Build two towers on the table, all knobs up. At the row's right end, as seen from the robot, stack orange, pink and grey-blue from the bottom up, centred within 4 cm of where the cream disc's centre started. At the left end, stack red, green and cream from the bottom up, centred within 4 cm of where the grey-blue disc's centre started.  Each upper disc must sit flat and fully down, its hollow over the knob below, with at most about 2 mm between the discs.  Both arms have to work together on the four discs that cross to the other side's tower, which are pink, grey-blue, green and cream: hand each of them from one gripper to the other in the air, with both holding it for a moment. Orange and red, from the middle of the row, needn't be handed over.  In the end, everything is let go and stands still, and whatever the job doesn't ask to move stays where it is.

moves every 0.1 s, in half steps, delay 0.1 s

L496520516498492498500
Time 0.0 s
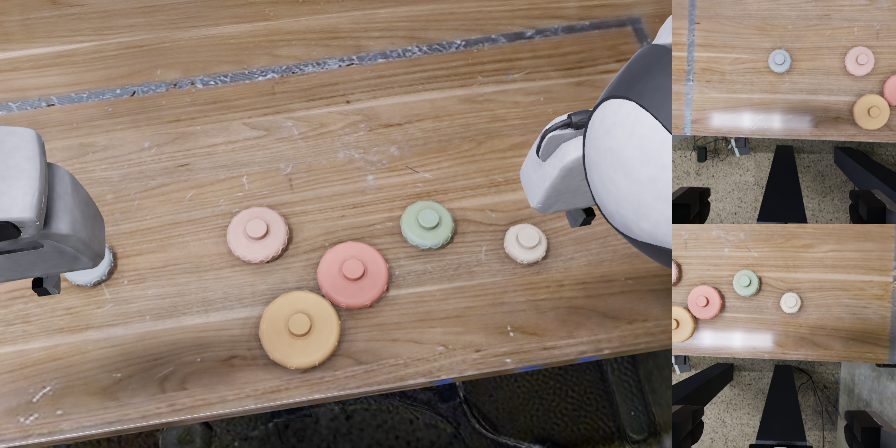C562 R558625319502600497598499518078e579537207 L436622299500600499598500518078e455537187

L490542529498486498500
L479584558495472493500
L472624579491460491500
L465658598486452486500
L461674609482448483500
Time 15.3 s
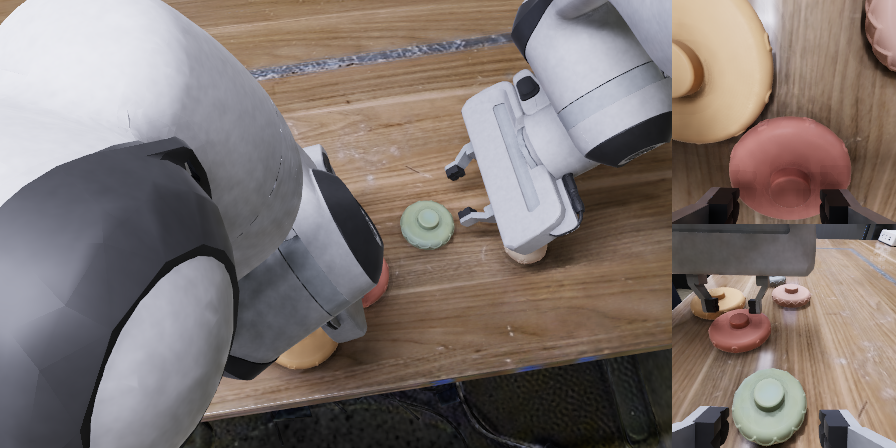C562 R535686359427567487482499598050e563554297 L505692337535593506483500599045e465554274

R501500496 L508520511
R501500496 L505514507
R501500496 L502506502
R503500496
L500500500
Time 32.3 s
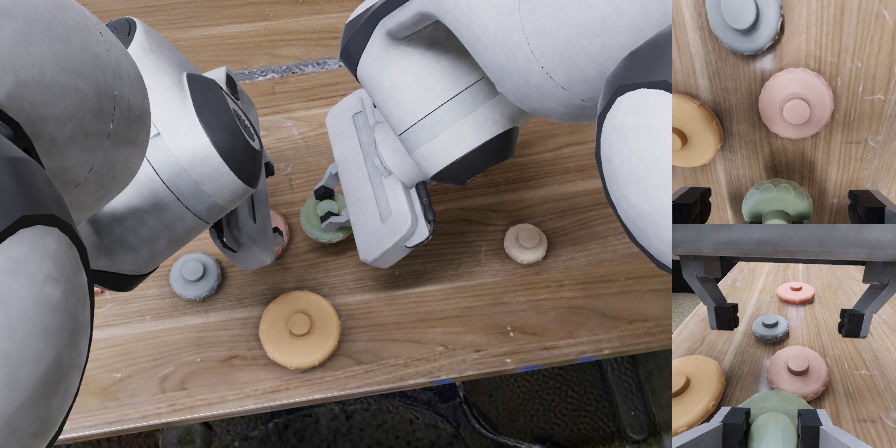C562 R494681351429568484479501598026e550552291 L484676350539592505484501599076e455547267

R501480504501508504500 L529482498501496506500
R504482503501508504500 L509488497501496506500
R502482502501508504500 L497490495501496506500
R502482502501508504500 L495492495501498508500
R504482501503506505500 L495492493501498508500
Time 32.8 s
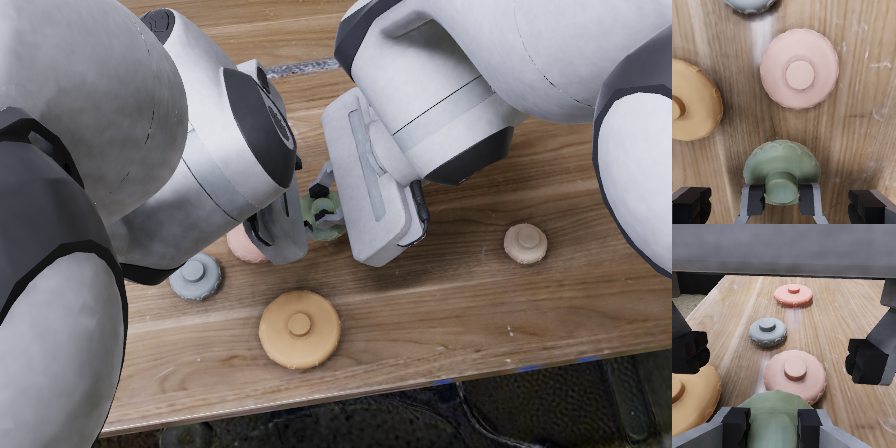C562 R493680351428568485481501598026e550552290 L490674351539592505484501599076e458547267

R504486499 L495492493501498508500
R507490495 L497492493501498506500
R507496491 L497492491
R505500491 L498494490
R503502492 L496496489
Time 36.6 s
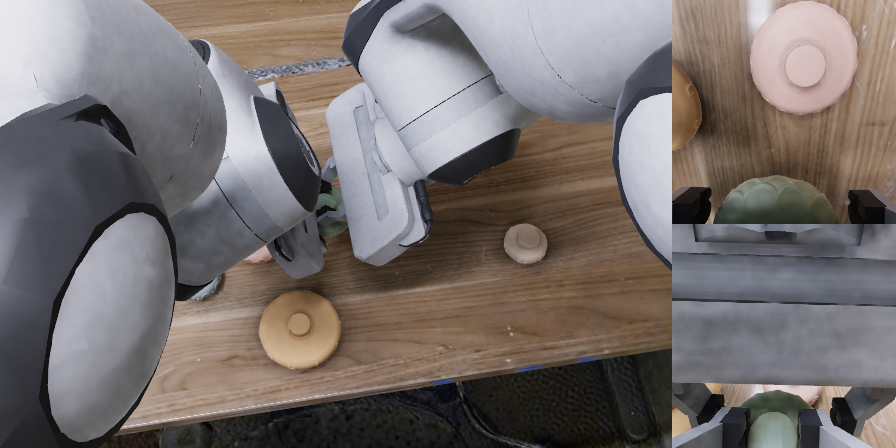C562 R494678351427567488483499598026e551551289 L493684352536593506482501598076e460552273

L501496496
L499496496
L499496496
L499496496
L499496496500500500495
L499496496500500500495
L499496496500502500491
L498496498500502500491
L498496498500500500491
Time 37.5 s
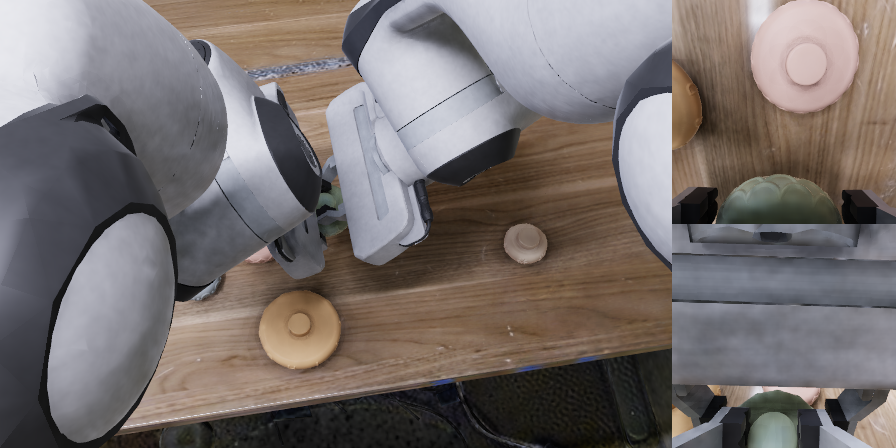C562 R494678351427567488483499599026e551551289 L494684351537593506482501598068e460552273

L498496498500500500491
L498496498500500500495
L498496498500500500495
L498496498500500500495
L498496498500500500506
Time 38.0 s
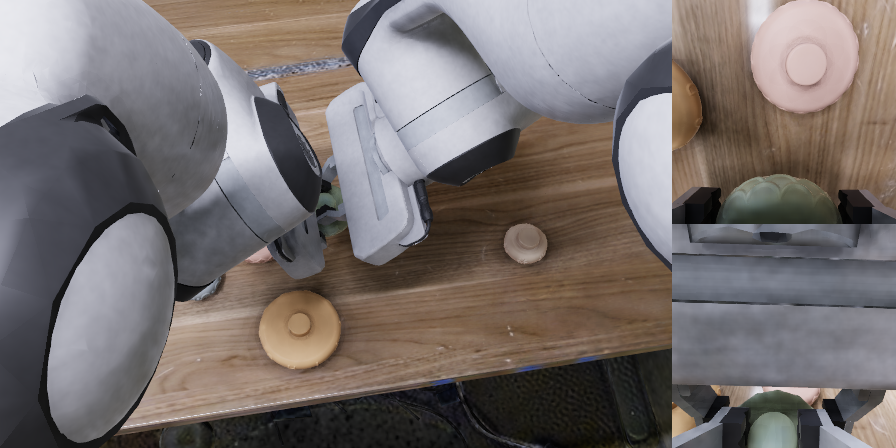C562 R494678351427567488483499599026e551551289 L494684351537593506482501598065e460552273

L498496498
L498496498
L500496498
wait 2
R502502502
R502504502
R502502502498500498514
R502502502498500498510
R502502502498500498507
R504502503
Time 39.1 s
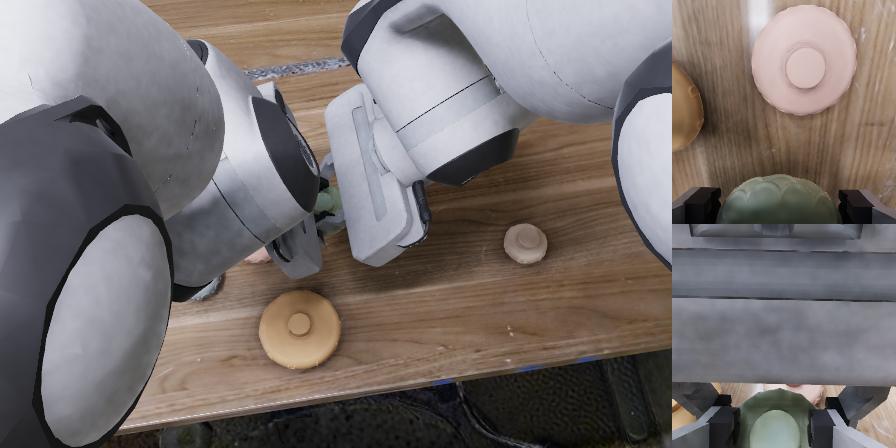C562 R493678351426566487483500598036e551551289 L493683351536593506482500598066e459552273

R519488505 L479500495
R535472507 L455502491
R559466509500500498512 L408504482
R580460506502500500512 L368506476
R604468497500498502507 L337510469
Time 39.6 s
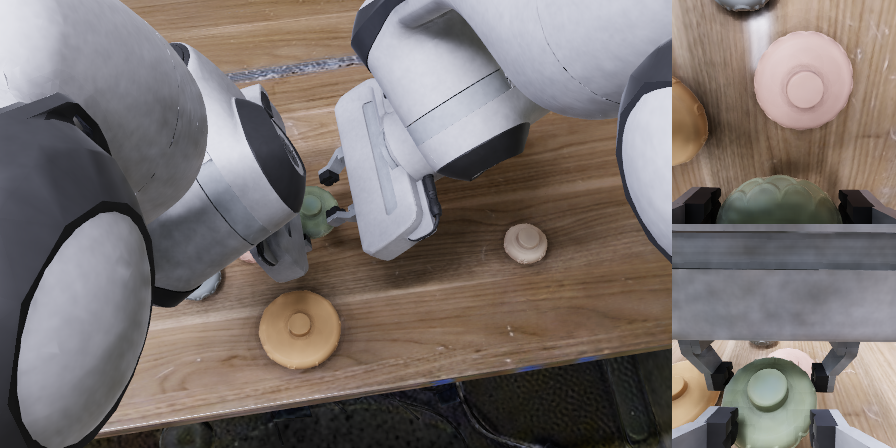C562 R498678353427568488484500599043e552550289 L487683350537593507483500598066e457551272

R619480486 L323512467
R643492475 L321514467
R656502471502494502500 L325516467
R664506470504494503500 L331516468
R666508472503494505500 L335518469
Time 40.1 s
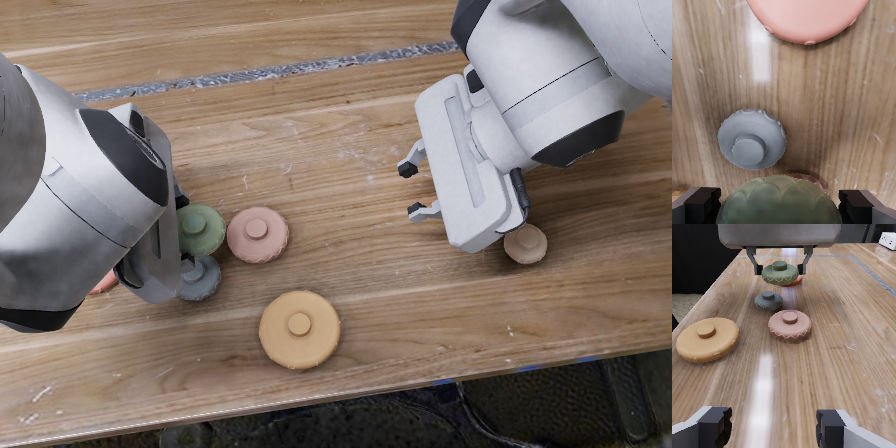C562 R519679355428568488485502599046e559550291 L457684345537593507482500598066e446548269

R662510474503494505500 L354518474
R657514477501494504500 L370518478
R639516478501494504500 L398526491
R620516482501494504500 L416532506495504503500
R585512489502494502500 L444540522495504503500
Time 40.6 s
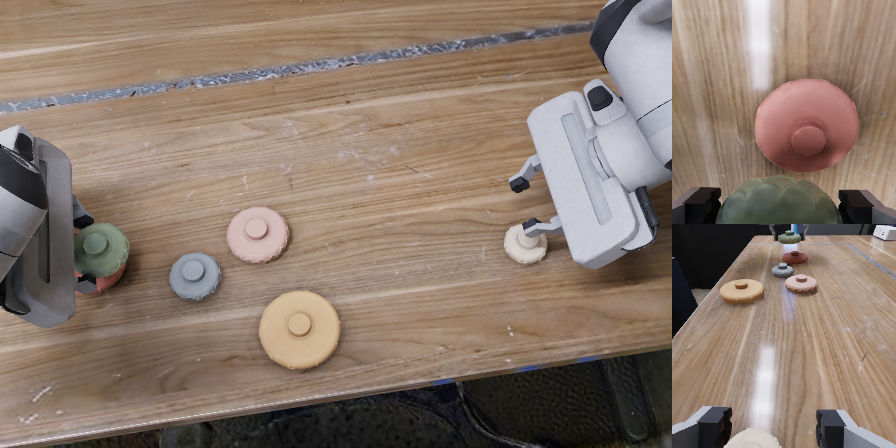C562 R552684353428568489486501599046e570551294 L430685339538592508480499598066e437547267

R557506496502492502500 L460552534495504503500
R524500500502492502500 L475554533495504503500
R504496501502492502500 L480554527494506501500
R494492499501492504500 L481550521493504503500
R492490497503492505500 L481544517493504503500
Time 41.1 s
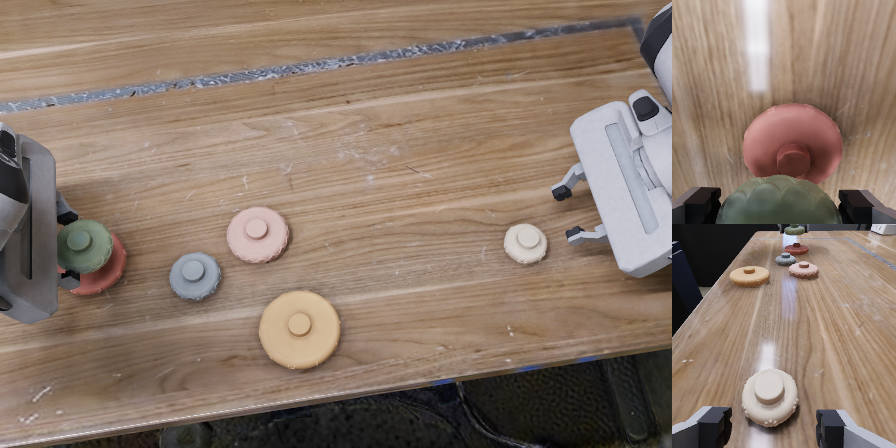C562 R565687352428568489486501599046e574553296 L425686340537592509481498598066e435549268

R493490495503492505500 L481540515493504503500
R495490495504492503500 L481538515493504503500
R496490497502494502500 L484536514494502501500
R496492497 L489532508
R498492500 L495524503
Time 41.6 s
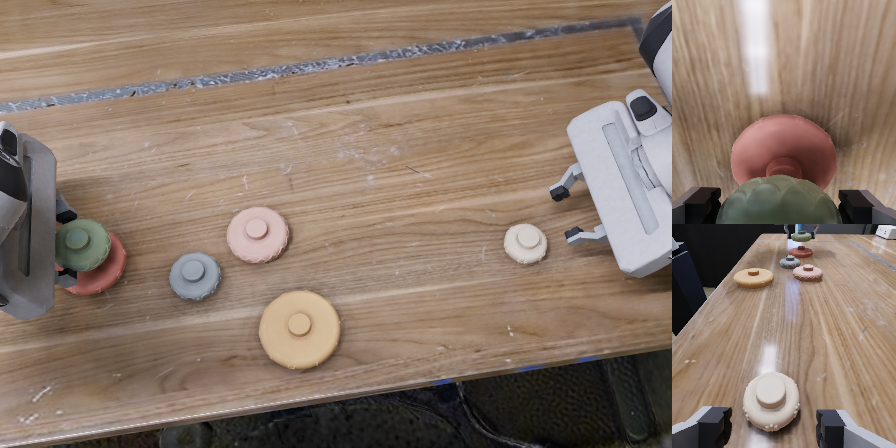C562 R565686352427567488484500599046e574553297 L423689342537593507483499599066e434551271

R498494498 L500514500
R500494498
R500496498 L502494498
R500496498 L502490498
R500496498 L503490496
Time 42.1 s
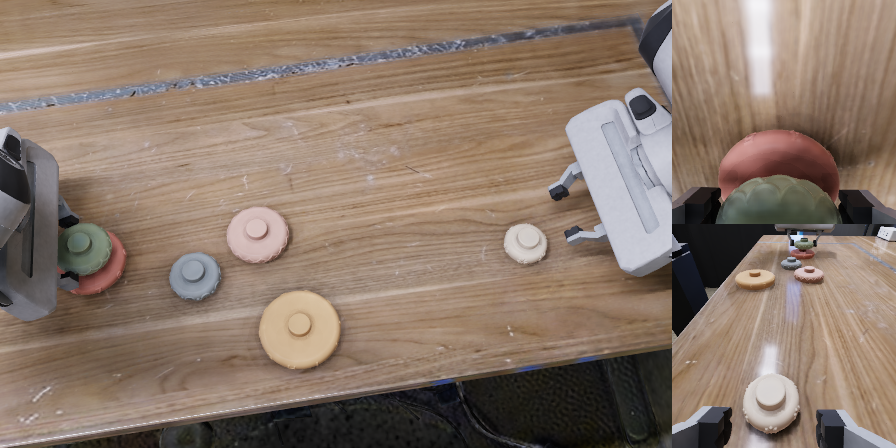C562 R565686352427567487483500598046e574553297 L423692343537593505482501598066e433554274

R500496498 L503490496
R500496498 L503490496
R500496498 L503490496
L503490496
L503492496
R501500496 L503494494
R501500496 L503496494
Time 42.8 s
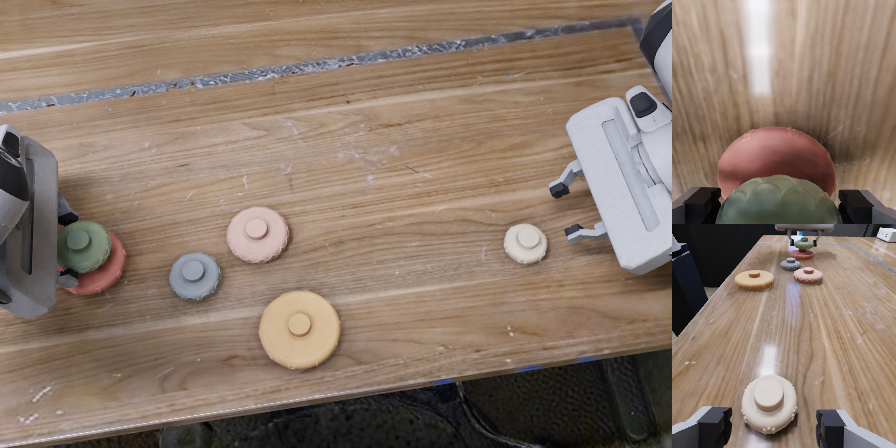C562 R565685352427567487483500598046e574553296 L423691343537593506482501598066e433554273

R501500496 L501500492
L501500492
L501500494
hold
hold
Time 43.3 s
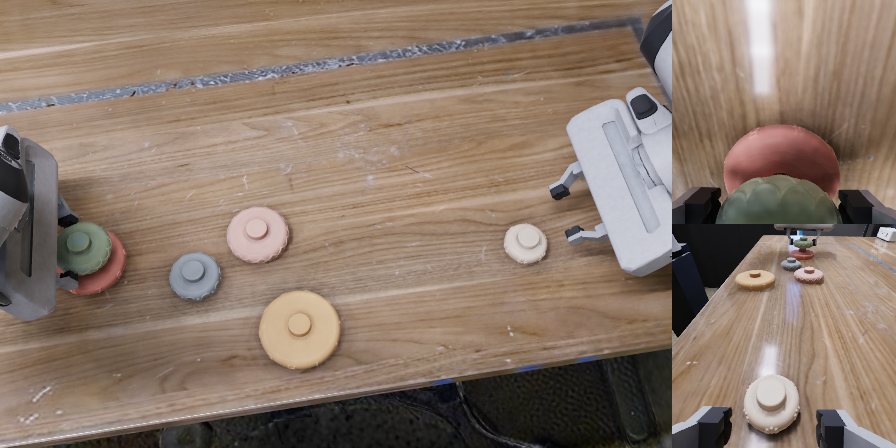C562 R565685352427567487483500599046e574553296 L423691342537593505482501598066e434553273

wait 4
R481510493 L497502504
R461518488 L497502506
R444530483 L497504508
R433538486 L495504509
R446544494 L495506509
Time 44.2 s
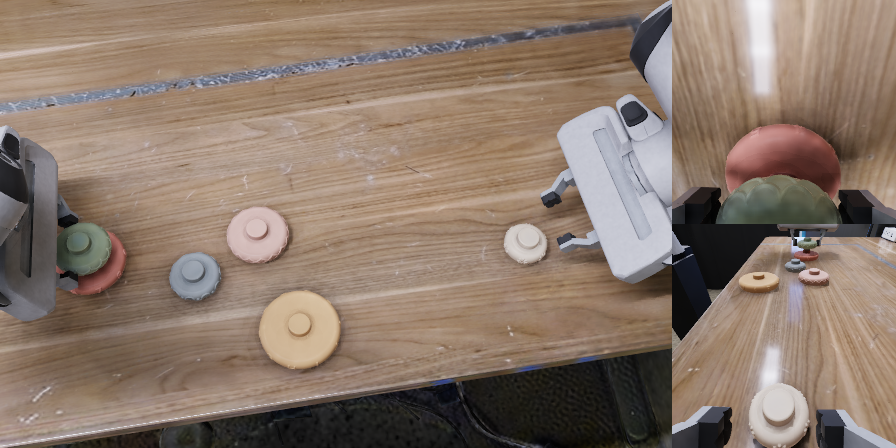C562 R562686350427566486482501598046e574553296 L423691342537593506482501598066e434553272

R464548501 L495508509
R481542505 L495510507
R493536509 L497514508
R494532511 L497518506
R494526513506504501500 L497524504
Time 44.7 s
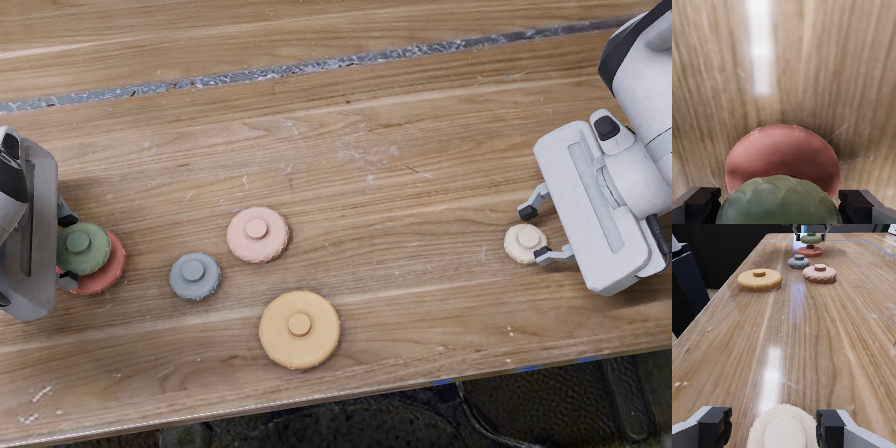C562 R556690347427567485481502598046e571553297 L423691342537593506483501598066e434553272

R494524515506504501500 L498528500
R494524515506504501500 L498534498
R494522511 L498532500
R495518509 L499530504
R497512510 L499528506
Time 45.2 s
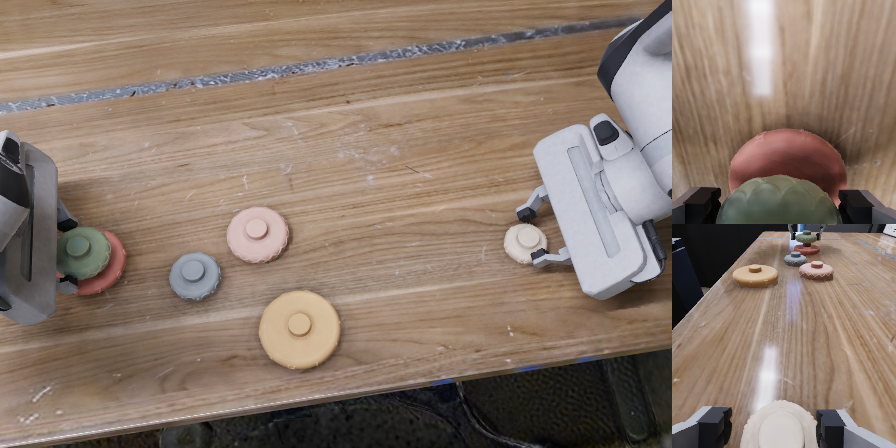C562 R556692348427567487483500599046e571555298 L423692341536593505482501598066e434553273

R497504510 L499526508
R499500508 L499524508
R499496504 L501522508
R500496500 L500518510
R500496498 L500518510
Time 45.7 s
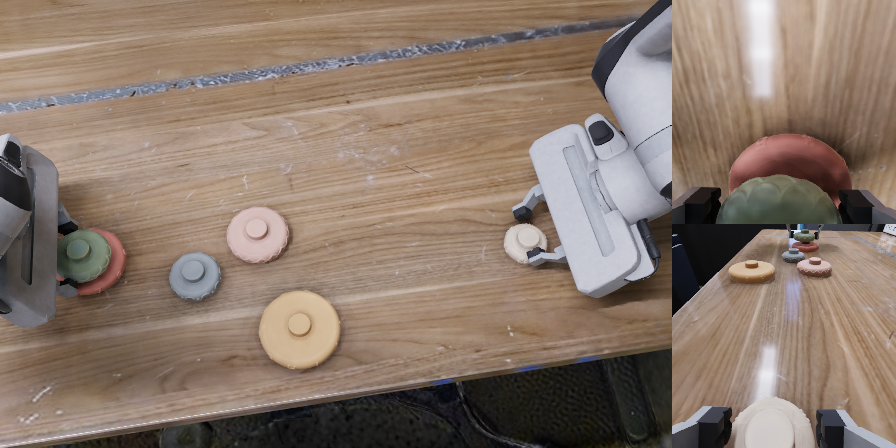C562 R555694349427567488483499599046e571556300 L423693341536593505483501598066e434554273

R500496498 L500518510
R500496498 L500518510
R500496498 L500518510
R500496498 L500518510
R500496498 L500518510
R500496498 L500518510
R500496498 L500518510
R500496498 L500518510
R500496498498500500495 L501506506
R500498498498500500495 L502494502
R500498498498500500491 L502484500
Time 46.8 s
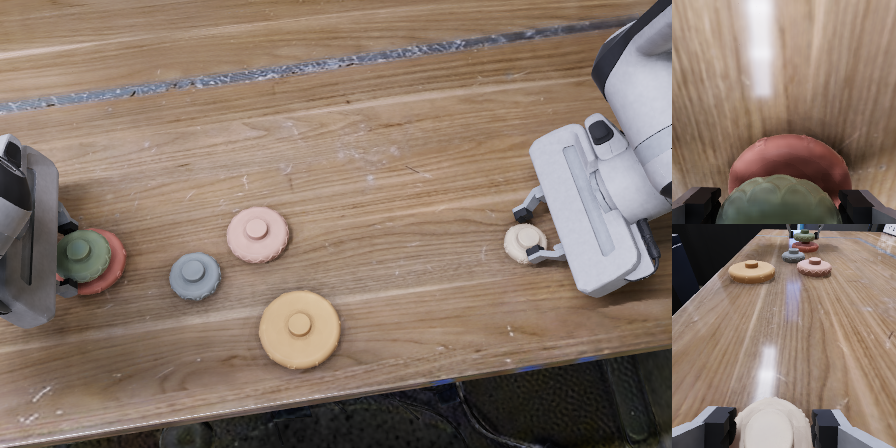C562 R555694349427567488483499599041e571556300 L422693341536593505483501599066e433554273

R500498498498500500491 L504472499
R500498498498500500491 L503478505
R500498498500500500491 L502486512
R500470498500498500495 L502486512
R500444498500498500491 L502486512
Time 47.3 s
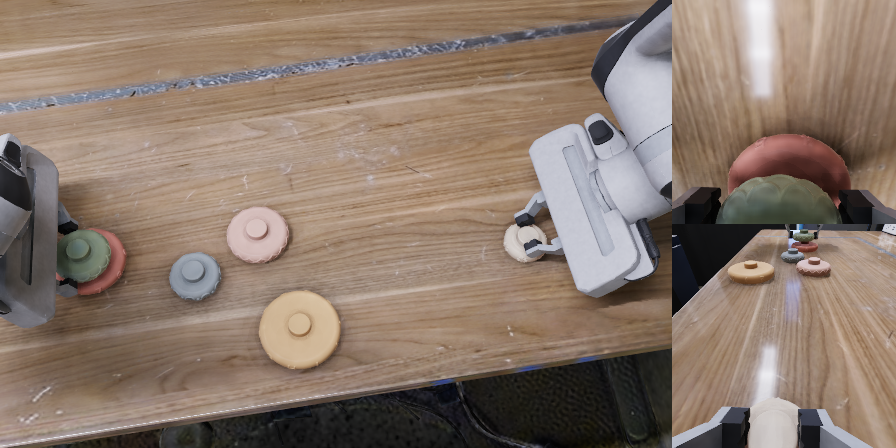C562 R555693349427567488483500599026e571556299 L422693341536593505483501599066e433554273

R501428496500498500495 L503488509
R501420492500498498495 L503488507
R502440486500498498495 L503490505
R503462482498498498506 L504490503
R503484480 L502492500
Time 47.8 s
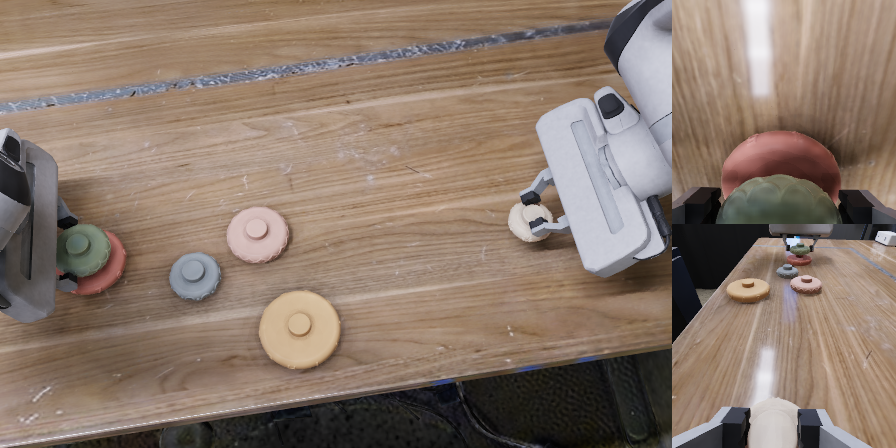C562 R555684351426567489484499599026e571551294 L422692342536593506483500599066e433554273

R505498483 L502494498
R504502484 L500494498
R506502489 L500494498
R505502491 L500494498
R503500494 L500494498
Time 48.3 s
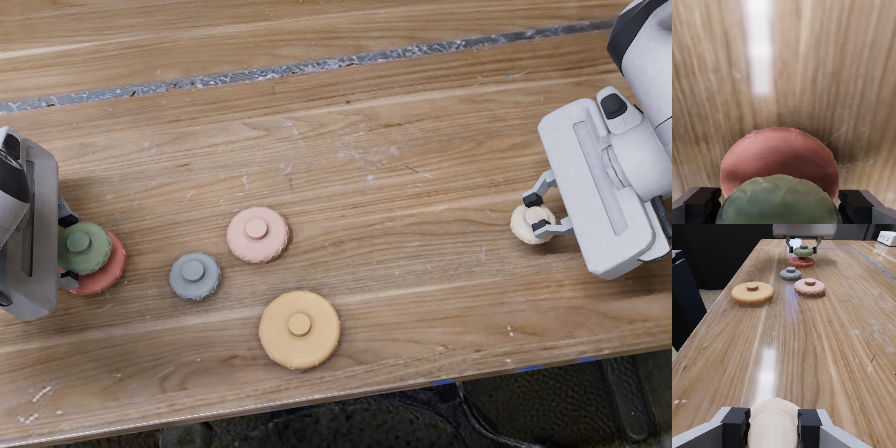C562 R555682349427567488484500599026e571549292 L423692343537593506482501598066e433554273

L500494498
L500494498
L498496498
L499496496
L499498496
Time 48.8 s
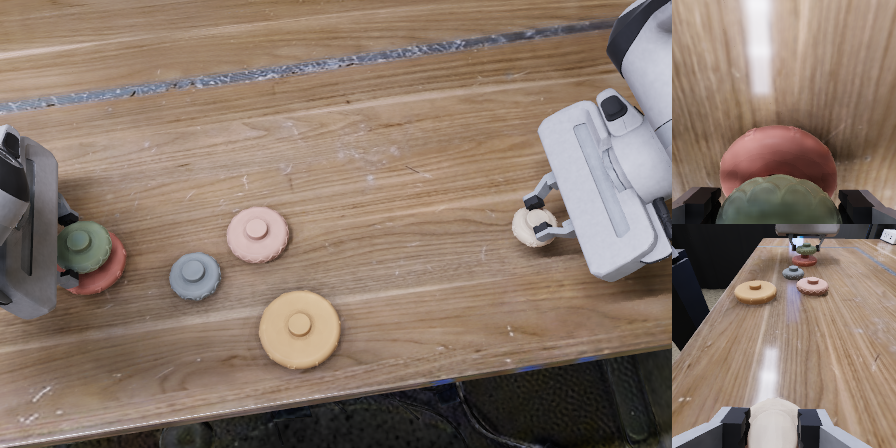C562 R555682349427567487483500599026e571549292 L423691343537593506482501598066e434554273

L499500494
L499500494
L499502494
L499502494
L499500494
L499500496
hold
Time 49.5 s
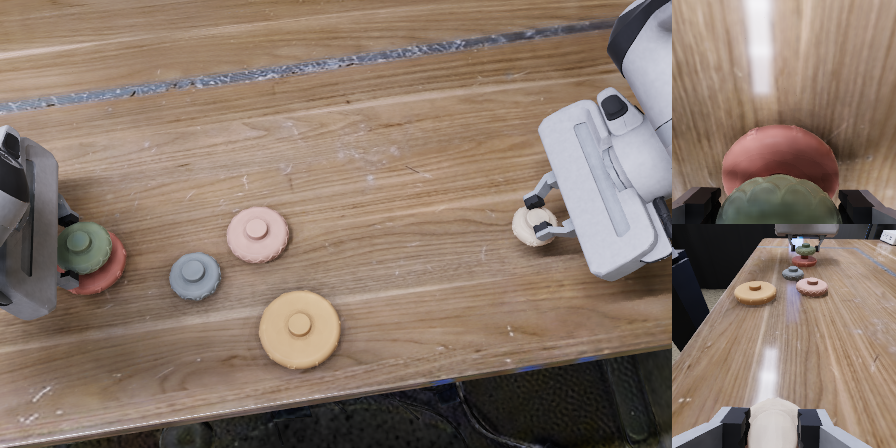C562 R555682349427567487483500599026e571549292 L423691342537593506482501598066e434553273

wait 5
L500502502
L499502506
L499502508
L499502510
L499504510
L499506510
L499508510
L499512508
L499518506
L499522504
L500528502
L500532500
L500532502
L499530506
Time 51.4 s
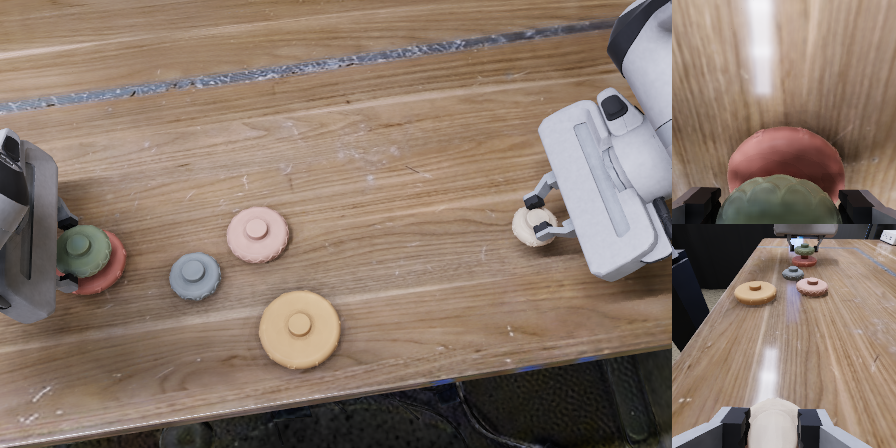C562 R555682349427567487483500599026e571549292 L423691342537593505483501598066e434553273

L499528508
L499526510
L499524510
L499524510
L500524510
